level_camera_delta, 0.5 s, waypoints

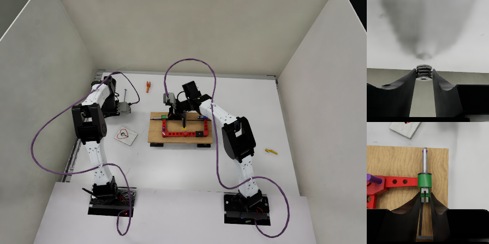R -72 883 503, -86 50 -4, -4 1 100, 16. L -440 947 546, -25 97 -7, 16 -3 -99, 28. Camera 984, 0 88 47, 100 0 0

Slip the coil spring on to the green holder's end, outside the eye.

R500500500500500500488 L590468472504509439487
